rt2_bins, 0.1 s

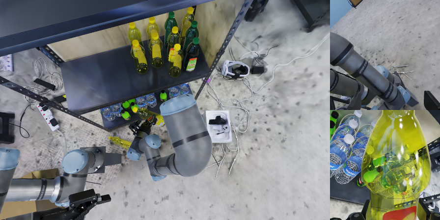R 254 -69 570, 77 -27 -59, 24 -73 64, 65. L -138 19 1138, 4 -77 -64, -83 33 -45, 87. Camera 3 -151 1677, 26 -1 -97, -4 -100 0

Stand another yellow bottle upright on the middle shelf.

0 130 126 150 140 122 122 181 128 128 128 128 128 128 1
